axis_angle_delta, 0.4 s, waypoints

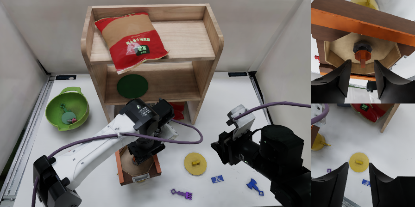R 236 -192 281, 74 45 -51, 52 -85 0, 35. L 229 62 174, 1 -1 -100, -85 -53 0, 40. Camera 0 11 831, 56 -2 -83, -1 -100 2

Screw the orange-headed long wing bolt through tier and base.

right position: 0.0 0.0 0.0; rotation: 0.61 0.68 -0.41 0.1; gripper: 3.6
left gripper: 0.0
